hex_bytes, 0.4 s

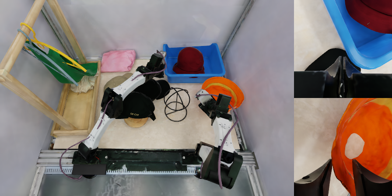R 354 875 436, -3 70 71, 73 -47 50, 38. L 84 864 691, 46 59 66, 88 -20 -43, 0. Camera 983, -2 87 50, 100 2 0

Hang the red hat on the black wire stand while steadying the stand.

A029DB62C8507EA8E5A55800800800800800800FFF
